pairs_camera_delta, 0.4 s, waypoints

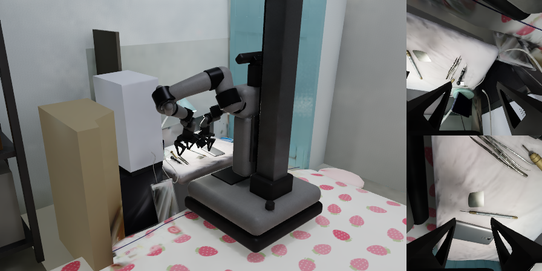R 3 72 2049, -4 94 34, -82 -23 52, 69. L -101 81 1881, -21 86 46, -47 32 -82, 89. Camera 894, 0 -94 -34

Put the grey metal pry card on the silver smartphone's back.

R: position x=-15 y=+12 z=-8 rotation rx=-0.2 ry=+0.4 rz=-0.7 grip=+1 | L: position x=-14 y=+4 z=-19 rotation rx=-0.5 ry=-2.0 rz=-1.0 grip=+1
